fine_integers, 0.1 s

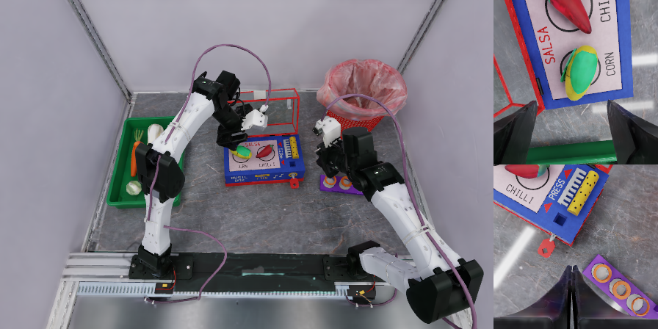R 277 -185 203, 67 42 -62, 57 -82 5, 0. L 379 68 173, -2 -47 -88, -99 12 -4, 72. Camera -159 7 949, 49 3 -87, 1 -100 -3
27701,-18498,20300,-25137,-8170,-12492,0,37872,6827,17328,18202,-20746,5051,7249

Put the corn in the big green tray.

26460,-17288,18916,-24626,-8742,-11553,0,37164,5918,15990,17444,-21016,4494,7234
